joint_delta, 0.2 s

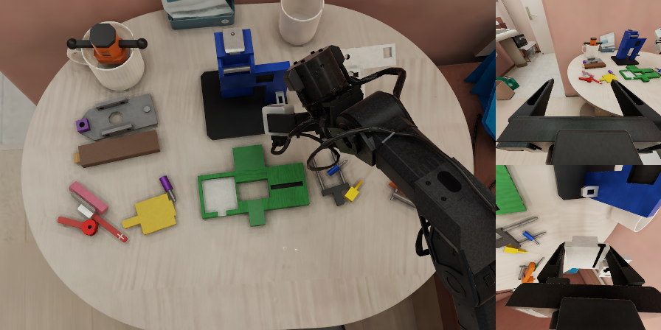R joints 29 133 -114 44 -19 -67, 467 -120 115, 51 -6 -86, 86 7 50, 65. L joints 1 -1 -2 6 0 3, 121 329 168, 100 1 -9, 1 -100 -1, 101. Camera 159 26 910, 26 -1 -97, -6 -100 0

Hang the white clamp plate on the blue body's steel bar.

R539482519441463663459
